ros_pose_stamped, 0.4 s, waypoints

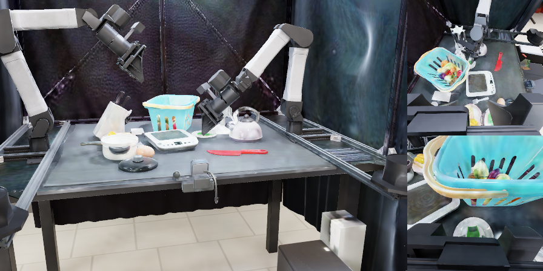R 83 -126 19, 35 64 -68, 88 -48 0, 40. L 30 130 235, 6 -73 -68, -99 -10 2, 73. Camera -1252 230 373, 93 -24 -26, -25 -97 0
right_pose: {position: {x: 0.0831, y: -0.1261, z: 0.0192}, orientation: {x: -0.787, y: -0.469, z: -0.344, w: 0.202}}
right_gripper: {position: 0.0400}
left_pose: {position: {x: 0.0301, y: 0.1296, z: 0.2351}, orientation: {x: 0.683, y: -0.610, z: 0.291, w: 0.276}}
left_gripper: {position: 0.0732}

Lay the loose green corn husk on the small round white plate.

right_pose: {position: {x: 0.0825, y: -0.1270, z: 0.0523}, orientation: {x: -0.788, y: -0.470, z: -0.343, w: 0.201}}
right_gripper: {position: 0.0412}
left_pose: {position: {x: 0.0301, y: 0.1296, z: 0.2350}, orientation: {x: 0.683, y: -0.611, z: 0.290, w: 0.276}}
